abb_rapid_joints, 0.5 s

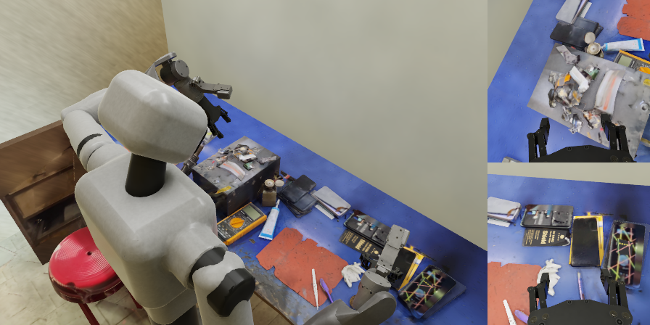R joints -7 17 23 -115 -8 55 47, 464 -329 169, 77 22 -60, 26 -96 -1, 72. L joints -32 74 19 -100 -22 42 -68, 458 325 273, 41 -43 -81, -85 -51 -16, 72. Camera -199 -504 1054, 50 55 -67, 74 -67 0
T_ROB_R: MoveAbsJ [-6.9,17.2,22.7,-114.9,-8.4,54.9,47.2], vmax, fine, tool0;
T_ROB_R: g_MoveTo 72.4;
T_ROB_L: MoveAbsJ [-31.6,73.7,19.4,-100.5,-21.9,42.5,-68.3], vmax, fine, tool0;
T_ROB_L: g_MoveTo 72.4;

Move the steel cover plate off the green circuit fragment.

T_ROB_L: MoveAbsJ [-92.4,69.2,84.5,-88.3,-21.9,32.1,-79.6], vmax, fine, tool0;
